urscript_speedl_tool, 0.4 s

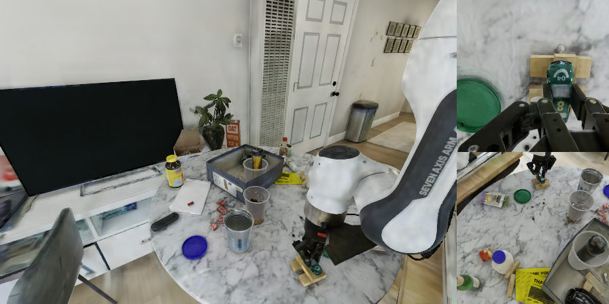R 222 512 332, 0 100 -1, -94 0 -33, 26. Camera 567, -1 44 90, 100 3 0

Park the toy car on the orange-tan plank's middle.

speedl(in_tool([0.001, 0.000, 0.000, 0.00, 0.00, 0.00]), a=5)
rq_move(255)
